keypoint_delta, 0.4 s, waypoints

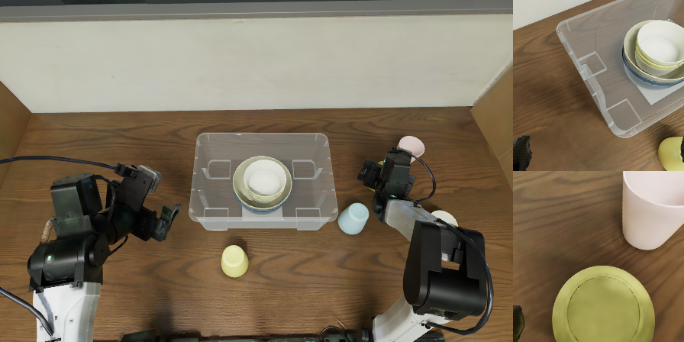R 389 796 445, 34 61 72, 91 -1 -42, 92. L -201 596 264, 36 64 68, 88 0 -47, 92. Camera 883, 1 87 49, 100 -1 0

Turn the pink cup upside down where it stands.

R539438516460489502482490536 L500500500504500499496500503
